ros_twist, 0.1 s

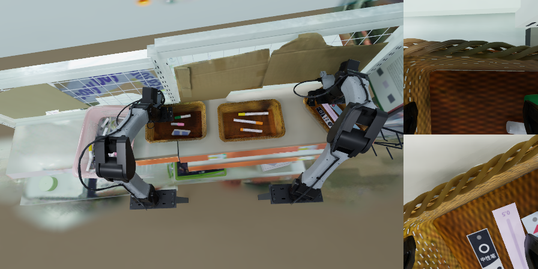R 395 -474 50, 17 2 -99, 2 -100 -2, 98. L 385 271 43, 31 1 -95, 3 -100 0, 98. Camera -24 -4 957, 31 8 -95, -4 -99 -10

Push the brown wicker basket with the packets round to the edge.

right_twist: {linear: {x: -0.106, y: 0.097, z: -0.021}, angular: {x: 0.01, y: 0.22, z: 0.01}}
right_gripper: {position: 0.098}
left_twist: {linear: {x: 0.000, y: 0.000, z: 0.000}, angular: {x: 0.00, y: 0.00, z: 0.00}}
left_gripper: {position: 0.098}
